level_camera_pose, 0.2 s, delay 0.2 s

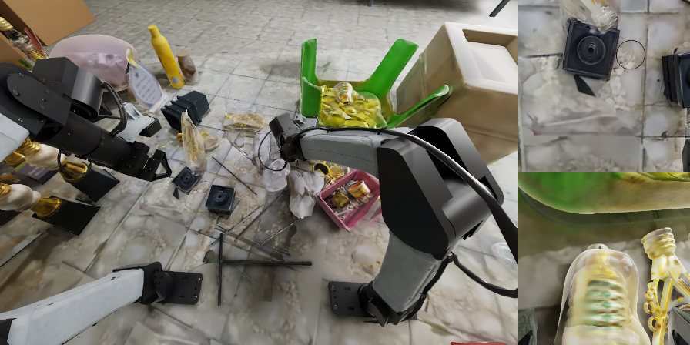R 176 484 385, 53 61 58, 84 -34 -41, 80. L -276 343 217, 8 97 23, 95 -1 -31, 97. Camera 541, -2 87 50, 100 2 0
R544621346553561558584466459080 L431586304508597523595499469097

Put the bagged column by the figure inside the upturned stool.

R547627348553561559585465460075 L431586304508597523595499469098
